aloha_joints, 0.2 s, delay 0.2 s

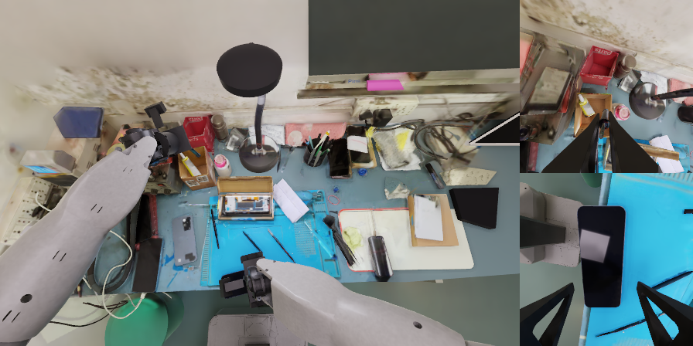R joints -39 -31 92 85 3 -39 40, 381 -17 51, -3 16 -99, 98 20 0, 89. L joints 33 23 -38 -69 78 34 -41, 766 187 248, 60 -2 -80, 20 -96 18, 13. Torso joints -72. Base. Head 0 63. Camera 415 -54 774, 41 1 -91, -2 -100 -3
[0.571, 0.407, -0.665, -1.201, 1.366, 0.602, -0.721, 0.15, -0.681, -0.550, 1.610, 1.485, 0.044, -0.681, 0.695, 0.99, -0.072, 0.000, 0.000, 0.000, 0.000, 1.102]

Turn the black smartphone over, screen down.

[0.574, 0.411, -0.688, -1.202, 1.387, 0.588, -0.721, 0.00, -0.650, -0.533, 1.572, 1.453, 0.105, -0.670, 0.721, 1.00, -0.072, 0.000, 0.000, 0.000, 0.000, 1.105]
